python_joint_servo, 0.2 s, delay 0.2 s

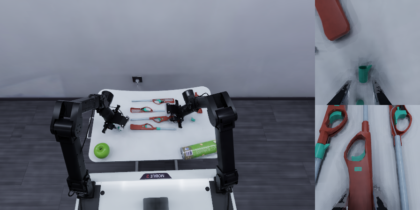R joints 14 130 72 -17 -44 -73, 376 -88 13, -2 72 -70, 100 3 1, 30. L joints -10 119 71 -43 13 106, 334 205 32, -10 -24 -97, -90 43 -1, 26. Camera -96 -13 996, 50 -1 -87, -4 -100 -1
right.servo_j([0.253, 2.271, 1.264, -0.302, -0.767, -1.270])
right.gripper.move(0.030)
left.servo_j([-0.171, 2.085, 1.231, -0.745, 0.232, 1.849])
left.gripper.move(0.026)

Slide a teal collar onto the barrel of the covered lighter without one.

right.gripper.move(0.016)
left.servo_j([-0.184, 2.122, 1.212, -0.696, 0.230, 1.843])
left.gripper.move(0.027)
